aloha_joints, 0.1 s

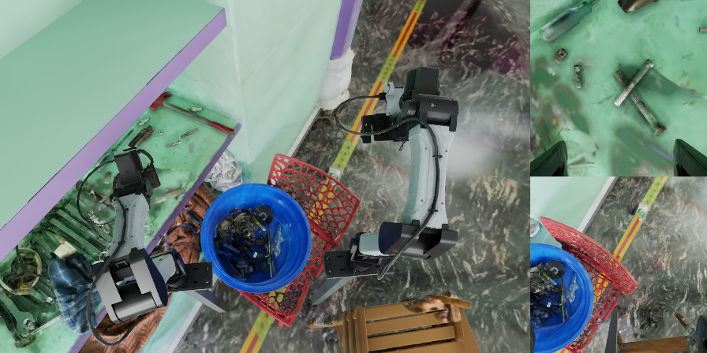R joints -14 76 98 -84 -7 -11, 269 -326 306, 48 0 -88, -2 -100 -2, 98. L joints 14 62 38 -23 -12 -1, 289 389 130, 60 36 -72, 38 -91 -14, 67. Camera -194 15 946, 49 -3 -87, -8 -100 -1
[0.249, 1.082, 0.672, -0.410, -0.206, -0.011, 0.68, -0.240, 1.323, 1.716, -1.473, -0.114, -0.183, 1.00]

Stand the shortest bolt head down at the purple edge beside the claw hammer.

[0.358, 1.202, 0.629, -0.231, -0.138, 0.027, 0.63, -0.240, 1.323, 1.716, -1.473, -0.114, -0.183, 1.00]
